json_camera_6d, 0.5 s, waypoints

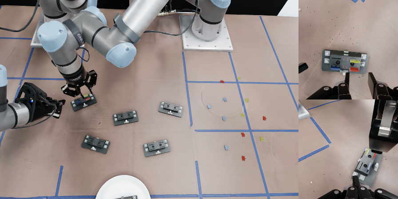R -337 11 828, 37 -18 91, 83 51 -23, 0. L -248 -25 844, 5 49 87, 82 -52 25, 32. Camera 798, 6 -50 -86
{"right": {"position": [-0.337, 0.011, 0.828], "rotation": [0.423, -0.841, -0.337, 0.827, 0.510, -0.235], "gripper": 0.000}, "left": {"position": [-0.248, -0.025, 0.844], "rotation": [-0.577, -0.698, 0.424, 0.816, -0.522, 0.250], "gripper": 0.032}}

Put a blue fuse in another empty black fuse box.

{"right": {"position": [-0.337, 0.010, 0.826], "rotation": [0.422, -0.843, -0.334, 0.828, 0.509, -0.237], "gripper": 0.000}, "left": {"position": [-0.066, 0.032, 0.827], "rotation": [-0.746, -0.661, 0.077, 0.660, -0.719, 0.219], "gripper": 0.032}}
